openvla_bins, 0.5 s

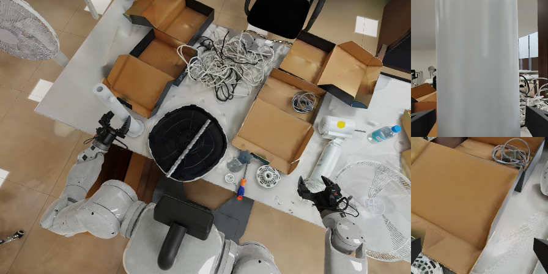R 449 183 887, -1 -61 79, 100 -1 0, 89. L -397 -111 1011, 54 -84 8, 84 52 -16, 79. Camera 1120, 0 -31 -95

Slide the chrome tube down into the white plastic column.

128 128 128 128 128 128 253 117 157 119 123 126 128 227
